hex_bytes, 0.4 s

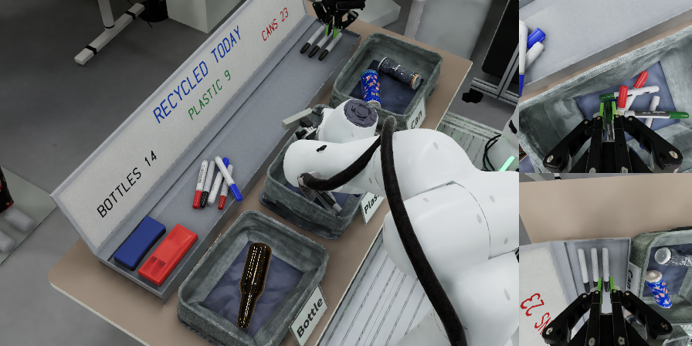R 220 1097 1342, 0 100 1, 86 0 -52, 17. L 128 1149 864, -24 93 27, 75 0 66, 16. Camera 1199, 1 80 60, 100 -1 0

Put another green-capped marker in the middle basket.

800800800800800800CDD81D7FF7C2800800800A71
